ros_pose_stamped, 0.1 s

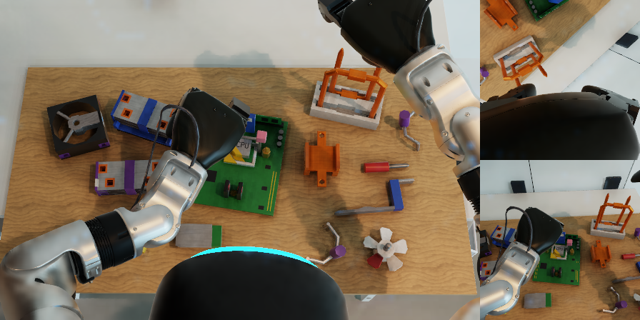R 423 -89 249, 38 25 -89, 47 78 42, 50, tips -32 53 137, -33 111 128, -56 40 57. L 362 71 85, 45 8 -89, 73 -60 31, 5, tips -2 78 127, 3 89 130, 43 42 57. Camera 0 0 859, 38 4 -92, 9 -100 -1
right_pose: {position: {x: 0.4233, y: -0.0887, z: 0.2488}, orientation: {x: 0.280, y: 0.931, z: 0.182, w: 0.150}}
right_gripper: {position: 0.0502}
right_thumb: {thumb_x: -0.0315, thumb_y: 0.0529, thumb_z: 0.1367}
right_index: {index_x: -0.0326, index_y: 0.1113, index_z: 0.1283}
right_middle: {middle_x: -0.0563, middle_y: 0.0404, middle_z: 0.0568}
left_pose: {position: {x: 0.3617, y: 0.0714, z: 0.0845}, orientation: {x: 0.867, y: 0.440, z: 0.226, w: 0.066}}
left_gripper: {position: 0.0050}
left_thumb: {thumb_x: -0.0018, thumb_y: 0.0781, thumb_z: 0.1275}
left_index: {index_x: 0.0026, index_y: 0.0890, index_z: 0.1305}
left_middle: {middle_x: 0.0435, middle_y: 0.0421, middle_z: 0.0571}

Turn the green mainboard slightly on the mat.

right_pose: {position: {x: 0.4233, y: -0.0890, z: 0.2488}, orientation: {x: 0.279, y: 0.931, z: 0.182, w: 0.150}}
right_gripper: {position: 0.0559}
right_thumb: {thumb_x: -0.0315, thumb_y: 0.0534, thumb_z: 0.1367}
right_index: {index_x: -0.0326, index_y: 0.1111, index_z: 0.1283}
left_pose: {position: {x: 0.3480, y: 0.0612, z: 0.0845}, orientation: {x: 0.912, y: 0.363, z: 0.180, w: 0.059}}
left_gripper: {position: 0.0436}
left_thumb: {thumb_x: 0.0011, thumb_y: 0.0688, thumb_z: 0.1306}
left_index: {index_x: 0.0042, index_y: 0.0972, index_z: 0.1335}
